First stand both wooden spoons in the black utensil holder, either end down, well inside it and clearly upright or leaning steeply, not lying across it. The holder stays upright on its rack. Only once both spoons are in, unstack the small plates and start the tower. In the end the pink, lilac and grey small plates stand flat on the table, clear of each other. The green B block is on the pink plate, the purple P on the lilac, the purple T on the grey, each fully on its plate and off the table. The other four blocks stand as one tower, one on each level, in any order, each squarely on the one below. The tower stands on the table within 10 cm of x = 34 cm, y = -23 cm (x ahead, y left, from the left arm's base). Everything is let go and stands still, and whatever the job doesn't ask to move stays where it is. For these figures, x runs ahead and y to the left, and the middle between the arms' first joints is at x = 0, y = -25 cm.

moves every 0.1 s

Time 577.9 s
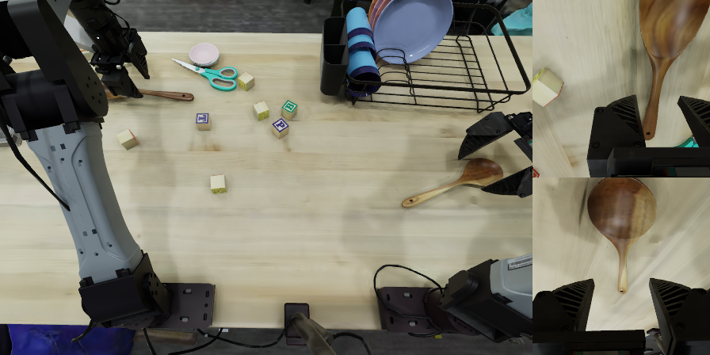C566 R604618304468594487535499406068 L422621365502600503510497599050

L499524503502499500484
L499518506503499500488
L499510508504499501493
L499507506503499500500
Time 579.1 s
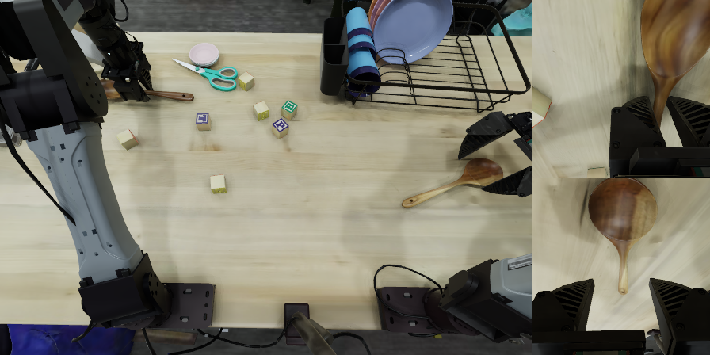C566 R605618305468594487535499406068 L422629366501600505508495600023

L501502499
L501502500
L501502500
L501502500
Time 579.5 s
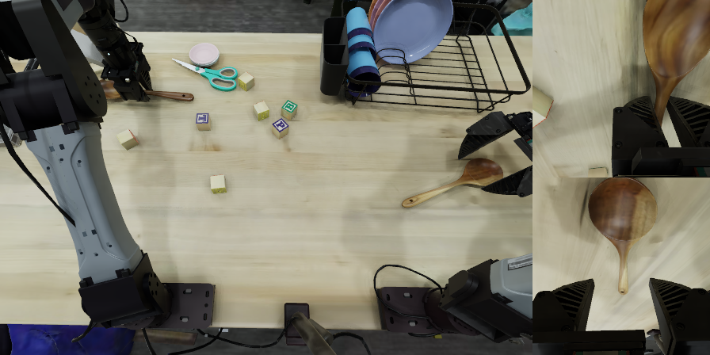C566 R605618305468594487535499406068 L422629366501600505508495600021

L501502500500501500492
L501502500500501500492
L501502501500501500488
L501502501500501500490
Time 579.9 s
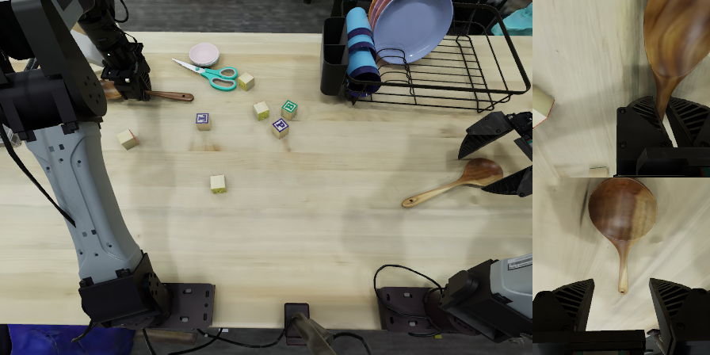C566 R605618305468594487535499406068 L422629366501600505508495600014

L501502502500500500490
L501502502500500500494
L500502501500500500494
L499502501500500500494
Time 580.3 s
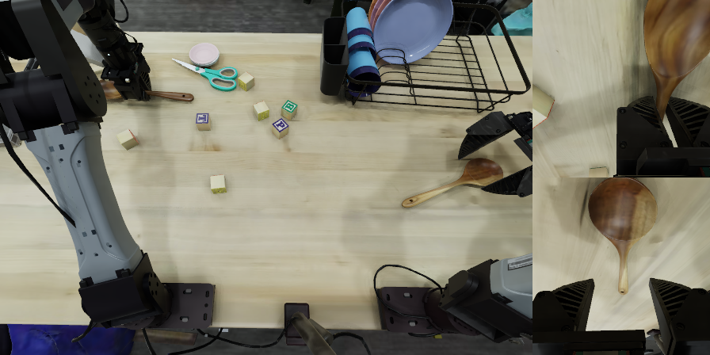C566 R605618305468594487535499406068 L422629366501600505508495600014

L500502501
L500493501502502500490
L500483502504504501490
L504466503508509503490
L509448504512514504490
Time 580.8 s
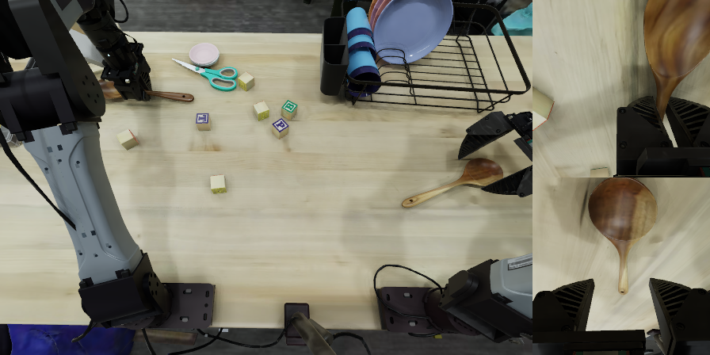C566 R605618305468594487535499406068 L422628366501600506511494599014

L519436506517518506490
L529425511521521507490
L524434514519516506490
L525438518520517506490
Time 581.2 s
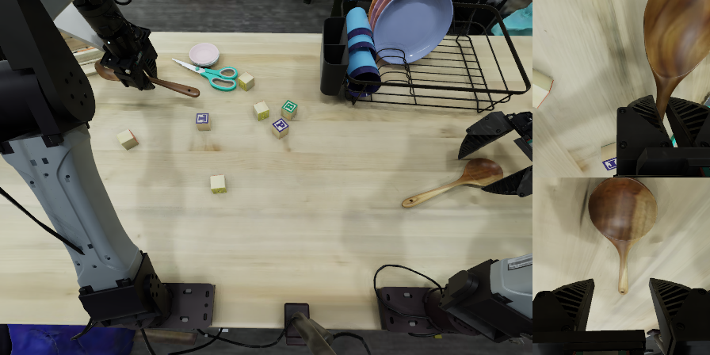C566 R605618305468594487535499406068 L431615366500598519528482594014

L526445515520517506490
L531446510520519507490
L535438512523520507490
L537430518526522507490
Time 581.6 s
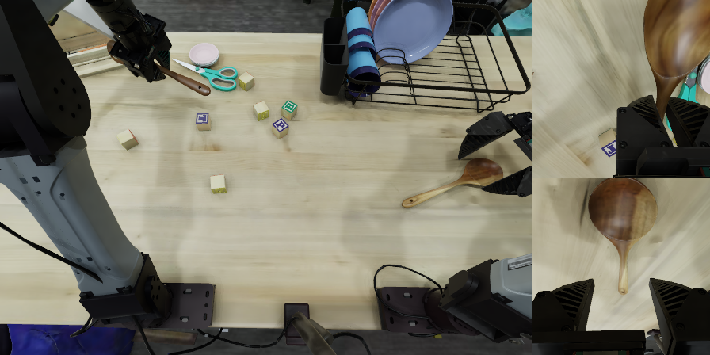C566 R605618305468594487535499406068 L441608367500595530545473585014

L536429520527522507490
L534431519527521507490
L534434517526521507490
L535435515526522507490
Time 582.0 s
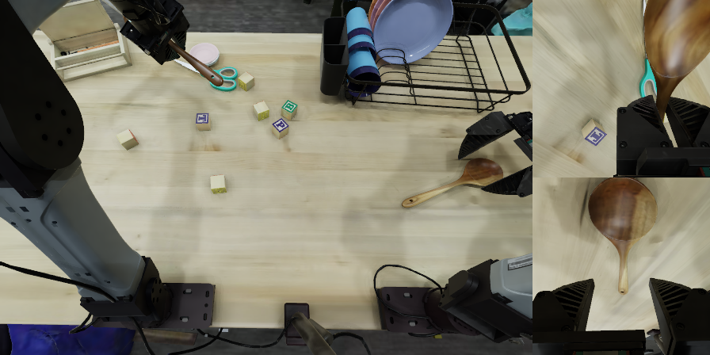C566 R605618305468594487535499406068 L453597370504588547562461568014

L536433515526522507490
L536431515527522507490
L537429515528522506490
L538430514528522506490
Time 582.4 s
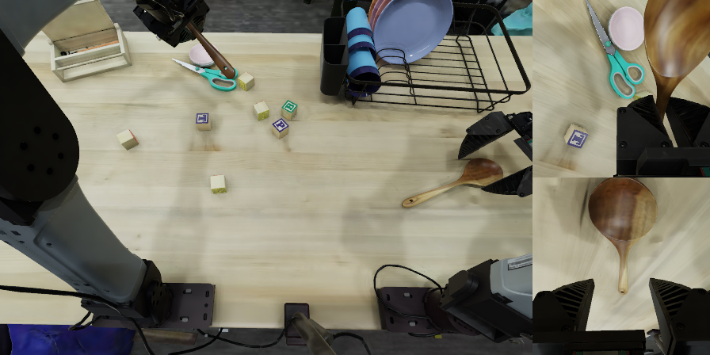C566 R605618305468594487535499406068 L463588372511581558575455549014

L539430514529522506490
L541431514529522506490
L542431513529522506490
L543432512530522506490
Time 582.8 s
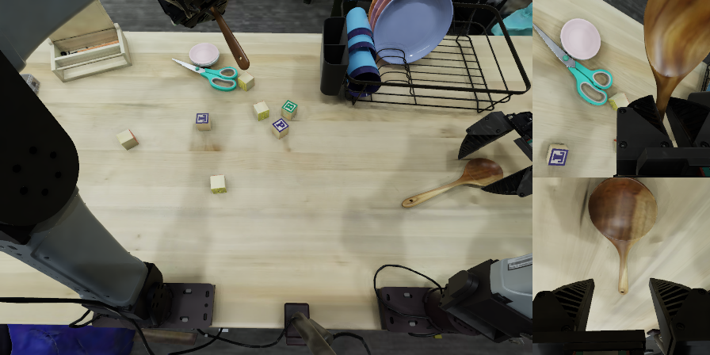C566 R605618305468594487535499406068 L476579376522570568586453521014

L543433511530521505490
L530439508525516503490
L531438509526516503490
L535438509527517503490
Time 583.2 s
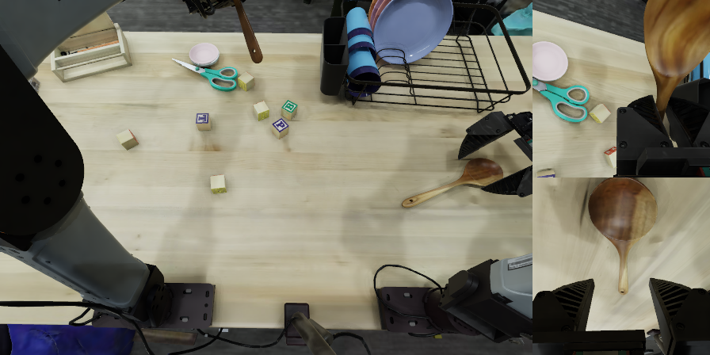C566 R605618305468594487535499406068 L486575377530563572589455502014

L528442507524514502490
L535445506525516502490
L538447507526518503490
L544449509528520503490
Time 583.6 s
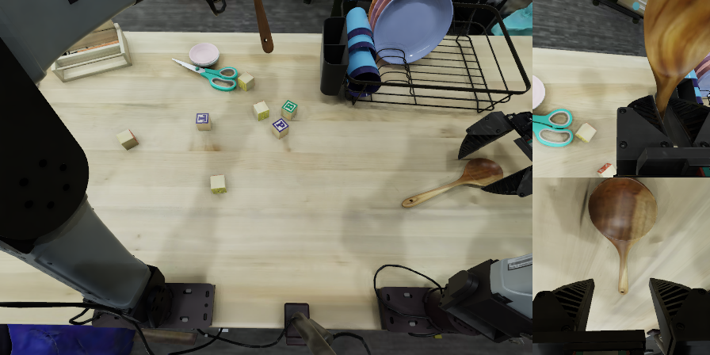C566 R605618305468594487535499406068 L496568379540552576589459480014

L550452509529522504490
L552459510529522504490
L551461510529522504490
L551459510529522504490
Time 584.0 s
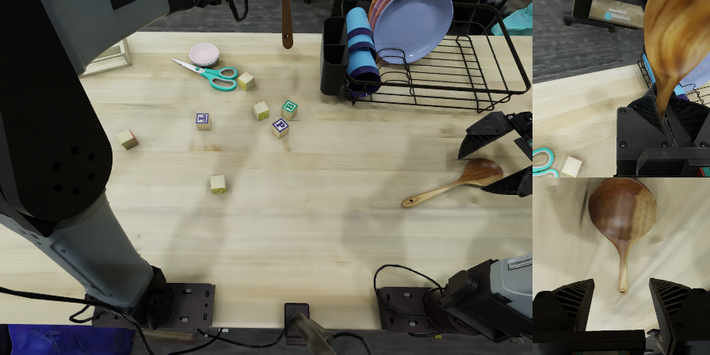C566 R605618305468594487535499406068 L509568381552543573585467459014

L551455510530523503490
L552450510532523502490
L552447509533523501490
L538447505528517500490
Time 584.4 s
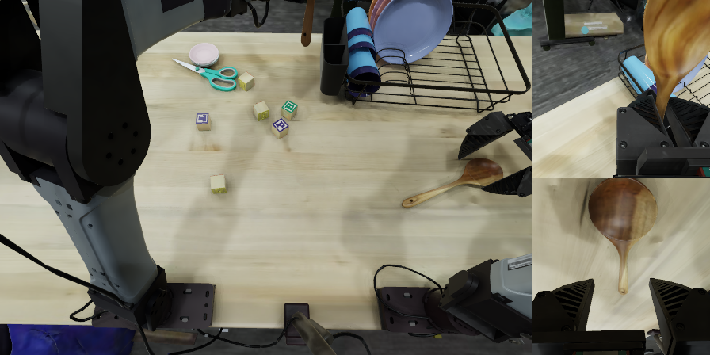C566 R605618305468594487535499406068 L525570384567535566574480436014

L534449503527516499490
L530450503525514499490
L530451504525514499490
L527454502522512499490
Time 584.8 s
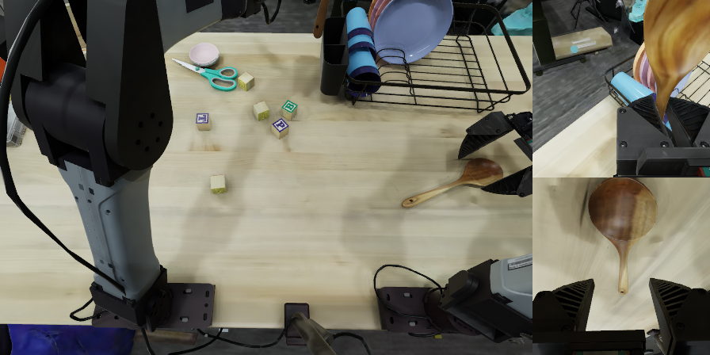C566 R605618305468594487535499406068 L532569386573529562567489426014

L523457499520511498490
L520456499518509498490
L517456500517508498490
L517458499516508498490
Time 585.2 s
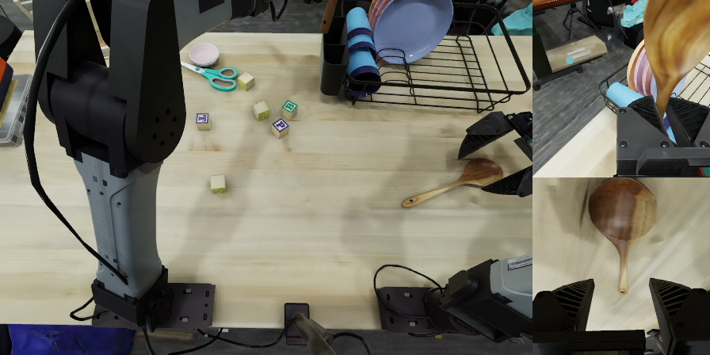C566 R605618305468594487535499406068 L537568387577526558561495421014

L516461498515507498490
L515463498515507498490
L512464498513505497490
L510463498513505497490
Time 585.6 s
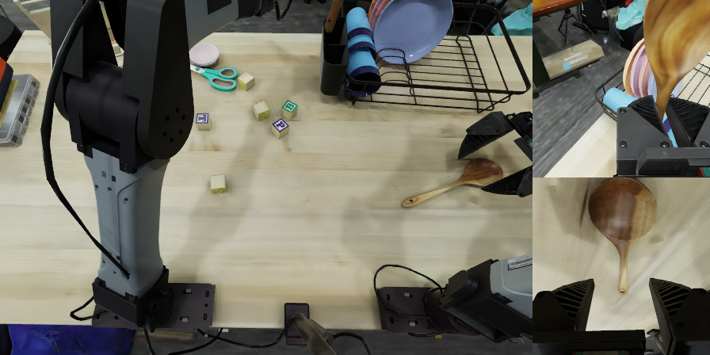C566 R605618305468594487535499406068 L540568387580525555557499418014

L509461498513505497490
L508459499513504496490
L507459498512503496490
L506461497512503496490
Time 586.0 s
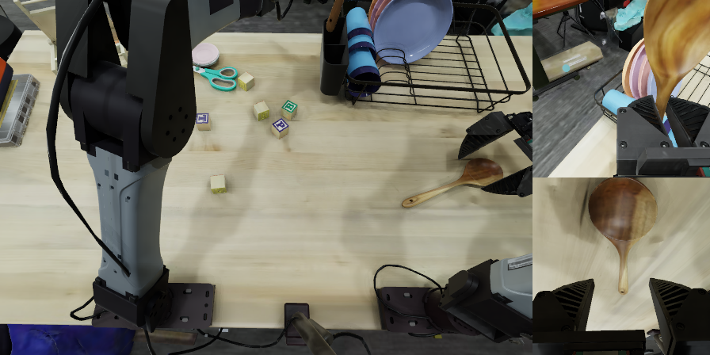C566 R605618305468594487535499406068 L541568387580524554556500417014

L506461498512503496490
L506461498512503496490
L505461498511503496490
L505465498510502497490
L503473498508501498490
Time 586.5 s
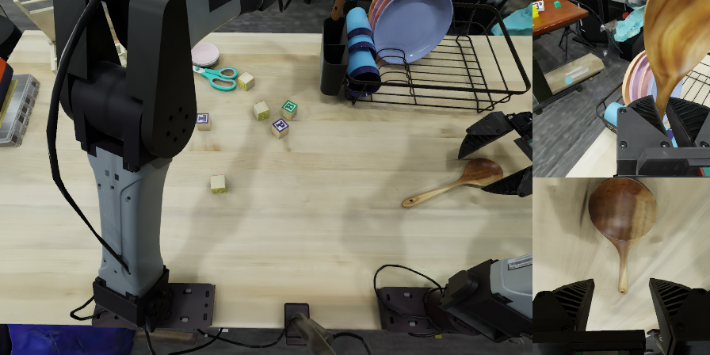C566 R605618305468594487535499406068 L542562388582518554554505416014

L501484498504501499490
L499491498
L498493498
L497494499
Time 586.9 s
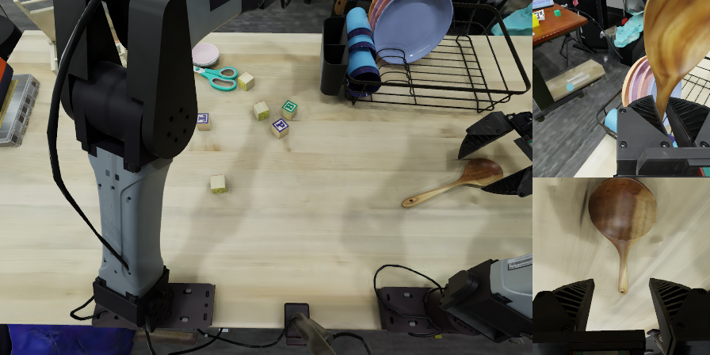C566 R605618305468594487535499406068 L543560387583517554553507416014

L497495499
L497495499
L498495499
L498496499
L499496498
L499496498
L499496498
L499498499
hold
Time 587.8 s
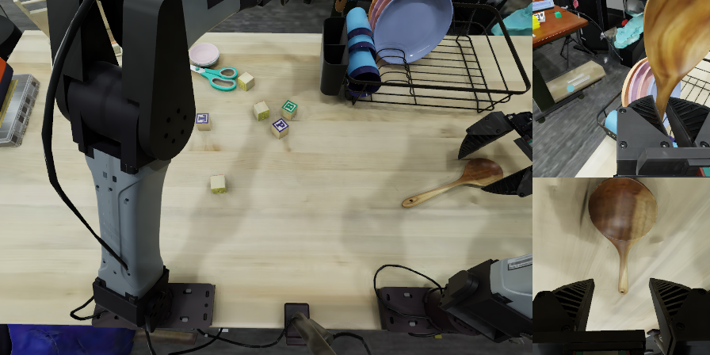C566 R605618305468594487535499406068 L543558387583516554553507416014

L500503501
L500504501
L500503501
L500503501
L501503501
L501502501
L500503501
L500502501
R498507498500500500492 L501510501
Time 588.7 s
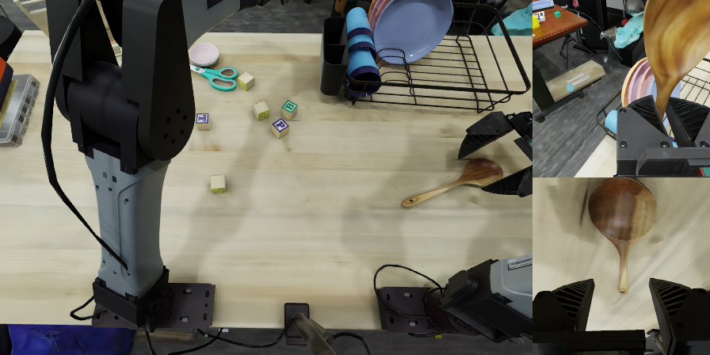C566 R605618305468594487535499406066 L543558386583516554553507416014

R497514497500500500492 L502518501
R495523496500500500484 L502528501499505501490
R494527495500500500484 L502538502498509502490
R495526498501500499484 L504547501497515504490
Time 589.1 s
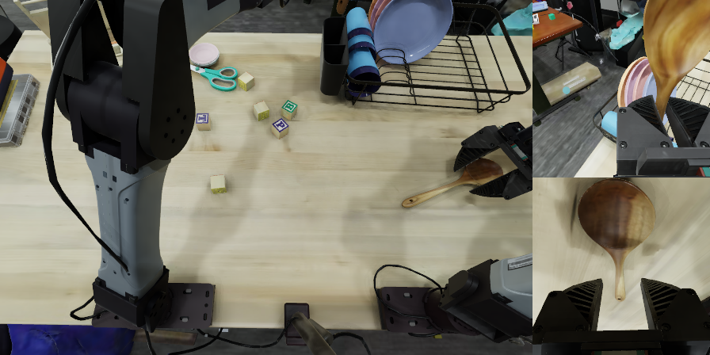C566 R603624302467593486535498406045 L544559385585516550549507413014

R497524500501500499487 L503558504496519505490
R498518502501500499492 L504564505495519507490
R497515503 L505566501494518509490
R497511502 L508564497493517510490
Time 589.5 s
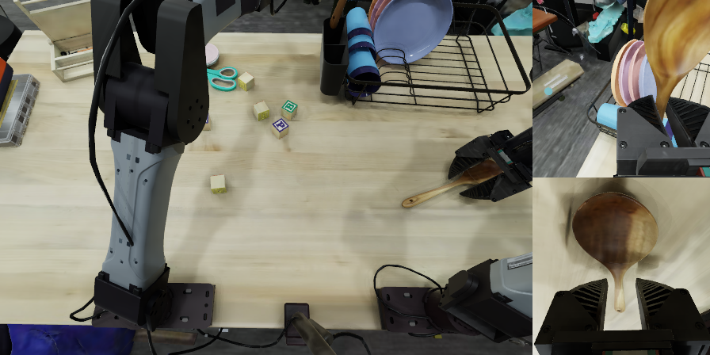C566 R603629302468594487535499406035 L544571389591521536535509407014

R496509501 L509562494493515510490
R496506500 L507558494493513509490
R496505499 L504558494492511508490
R496504499500501500492 L502554494492509507490
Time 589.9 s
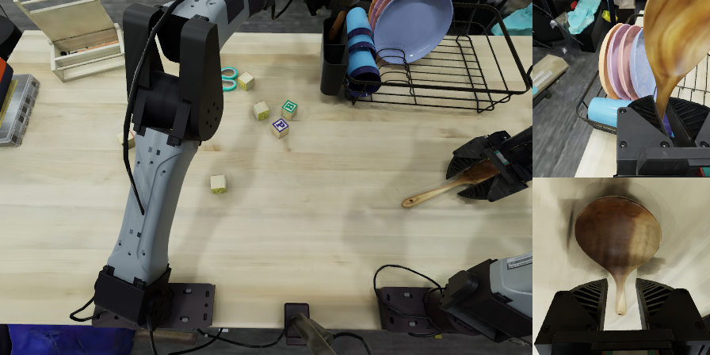C566 R603630302468594487535499406033 L547579389593527525524510403014

R496504499500500500492 L500549494492507505490
R497503499500500500484 L499543494493505504490
R497502500500500500484 L499536496494504503490
R497502499500500500486 L499531497495503502490
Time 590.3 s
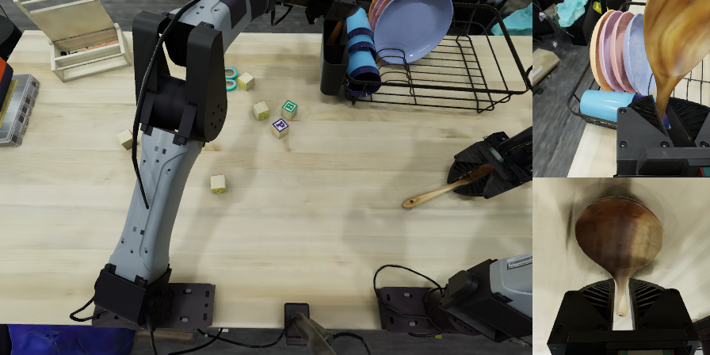C566 R602630302468594487535499406018 L547584387593530522520509402014

R498501499500500500488 L499530498495503502490
R498501499500500500493 L498531498494503501490
R498501499500500500493 L499530498494502501490
R498492499501499500493 L498530499494502501514
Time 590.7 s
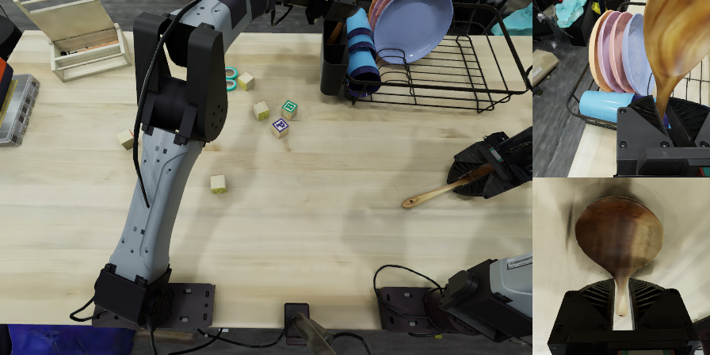C566 R602630302468594487535499406018 L547584387593530521519509402015

R498483499503497500490 L498530499494502501506
R497468502507494499490 L498530499494502501500
R496454504511492498490 L498527500495501502500
R495448506513491497490 L499519499496501501500
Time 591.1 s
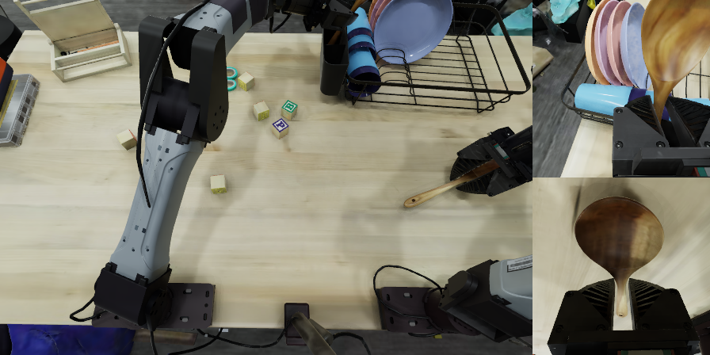C566 R601624303470595491538503408018 L547590387593531519518506402020

R491447512514489497490 L500511499497500501540
R487449517515487497490 L500503498499500500540
R487455518515487497490 L500499499500500500526
R486454519517487497490 L500499499500500500506
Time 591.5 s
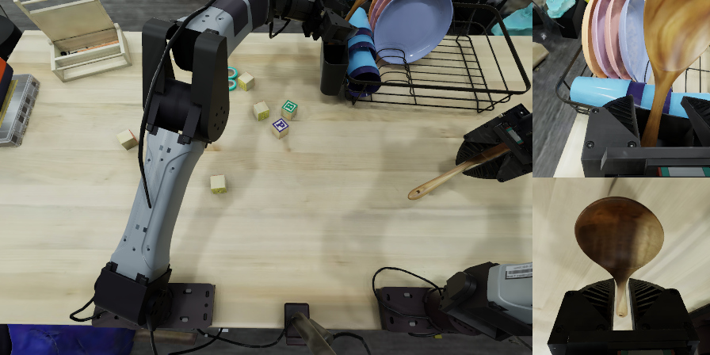C566 R596613306473596500549513414018 L547592387593532518518504402063

R486452521518487496490 L500496500
R489456521517488496490 L500496500
R488454523519488495490 L493496502501498500500
R487453523519487495490 L487495505501497500500
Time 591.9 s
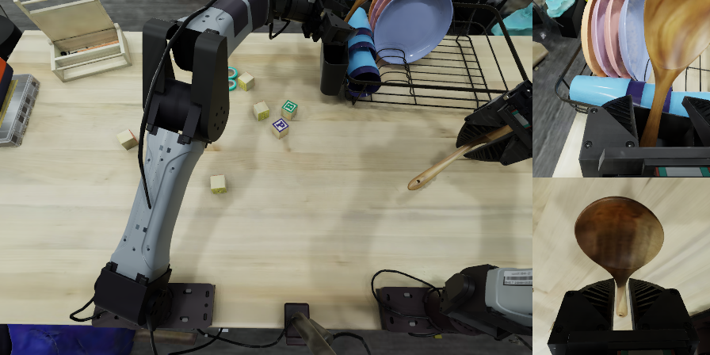C566 R592604311476597509557522421018 L547593387593532518518504402064

R489456520518489496490 L485493506501496500500
R488453523520488496490 L476477505504492500500
R488451524521487495490 L467474501503487500500
R489455522519488495490 L468472501504486500500
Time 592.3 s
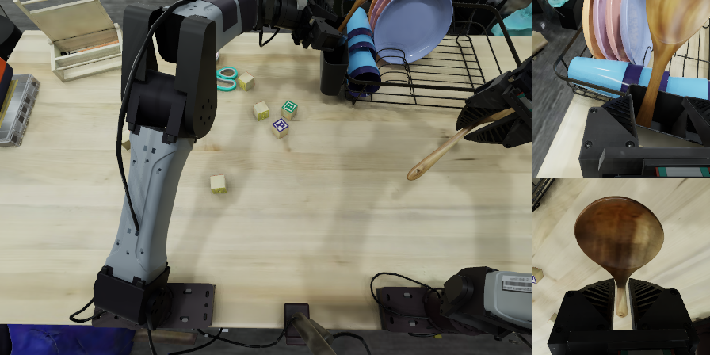C566 R587594316477595519568530433018 L539596385591535521523499403064

R488452524521487495490 L465467504505483500500
R487450525522487495490 L463462505507480500500
R489453523520488495490 L467463503506481500500
R487449526522487495490 L463465508506480501500
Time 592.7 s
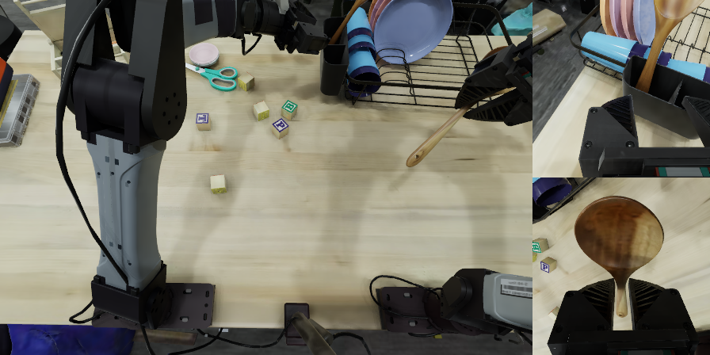C566 R582586320477593528575535444018 L530595381587538531535497407064

R486448527524487495490 L459470514505478501500
R488452525522488495490 L462479513503480502500
R486451527524488495490 L459488515500479503507
R486449530526487494490 L458492517498479504507
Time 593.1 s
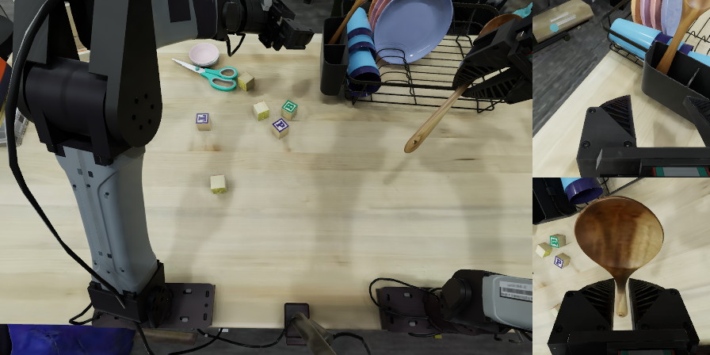C566 R577578325476590536581539457018 L519592383580540545550497414067

R487452528525488495490 L463492514498481503500
R486450530526487495490 L460493514497480504500
R485448532528486494490 L457495513496479504500
R486451530526488495490 L462494510496482504500
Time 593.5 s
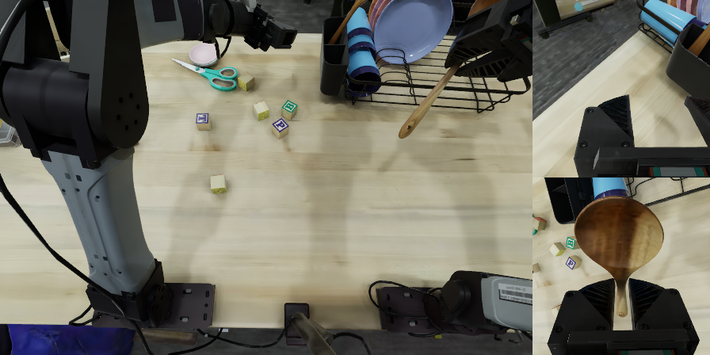C566 R571572331473585546587542474018 L507596386568547556565495425071

R484450532528487495490 L458496510495481505507
R483449533529487495490 L456499510494479505507
R485451531528488495490 L461498508495481505500
R483451532529487495490 L458499507494480505500
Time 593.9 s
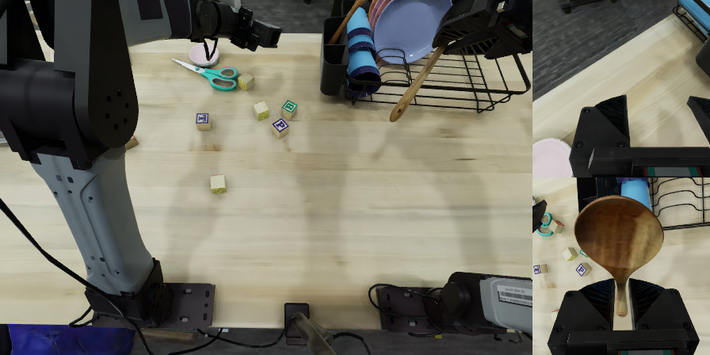C566 R566567337470578554590542490018 L496600389557554562577493436077

R482451532530486495490 L455499508494479505500
R484454529528488495490 L459497507495481505500
R482457529528487495490 L456497507495480505507
R481460530529486495490 L454498508494479505507
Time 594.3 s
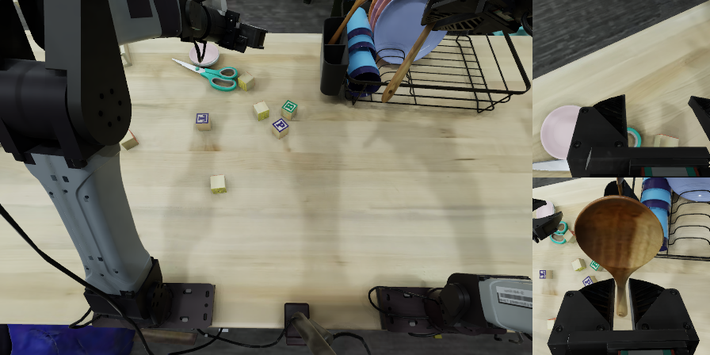C566 R560563344465570562592540507017 L485604390544562565586492450082

R483462527527488496490 L460495508495481505500
R481462529528487496490 L457497511495480505500
R480460531529486495490 L455498514495479506500
R482461529528487496490 L461499514496481506500
